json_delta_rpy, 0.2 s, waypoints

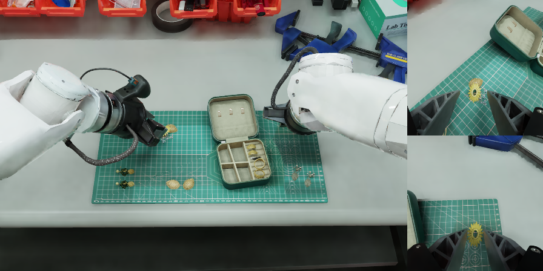R 582 -214 49, 47 -6 -88, -10 -99 2, 21. L 595 68 46, 40 -50 -77, -78 -63 1, 36. Camera 2 0 850, 57 -3 -82, -4 -100 0

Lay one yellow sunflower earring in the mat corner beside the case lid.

{"right": {"position": {"x": 1.5, "y": -7.2, "z": -7.1}, "rotation": {"roll": 0.5, "pitch": -1.1, "yaw": -2.9}, "grip": 0.21}, "left": {"position": {"x": 0.1, "y": 0.2, "z": 0.0}, "rotation": {"roll": 0.1, "pitch": 0.1, "yaw": -0.1}}}
